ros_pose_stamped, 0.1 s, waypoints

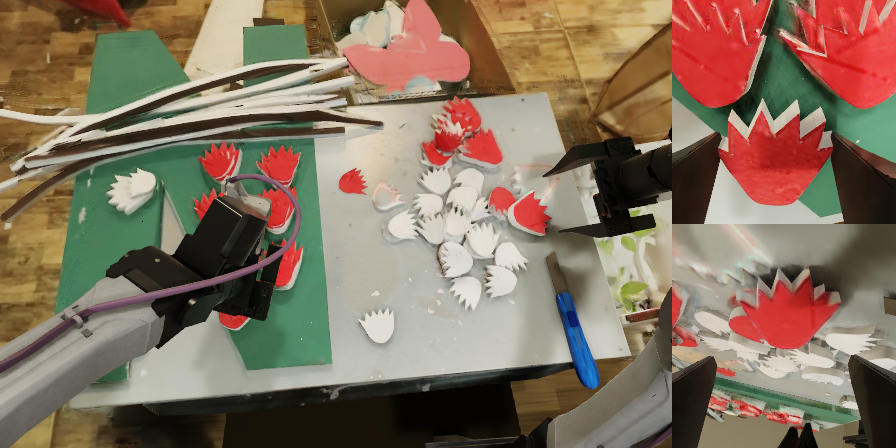R 370 -411 60, 17 26 -95, -97 -14 -21, 86. L 267 89 35, 36 -12 -92, -32 -95 0, 69. Camera 105 -42 700, 36 -2 -93, -7 -100 0
right_pose: {position: {x: 0.3697, y: -0.4106, z: 0.0601}, orientation: {x: -0.755, y: 0.636, z: 0.020, w: 0.155}}
right_gripper: {position: 0.0864}
left_pose: {position: {x: 0.2674, y: 0.0892, z: 0.0353}, orientation: {x: 0.968, y: -0.157, z: 0.193, w: 0.029}}
left_gripper: {position: 0.0692}

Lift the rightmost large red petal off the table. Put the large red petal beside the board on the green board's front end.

right_pose: {position: {x: 0.3692, y: -0.4112, z: 0.0554}, orientation: {x: -0.749, y: 0.641, z: 0.031, w: 0.165}}
right_gripper: {position: 0.0868}
left_pose: {position: {x: 0.2636, y: 0.0872, z: 0.0255}, orientation: {x: 0.970, y: -0.166, z: 0.174, w: 0.026}}
left_gripper: {position: 0.0623}
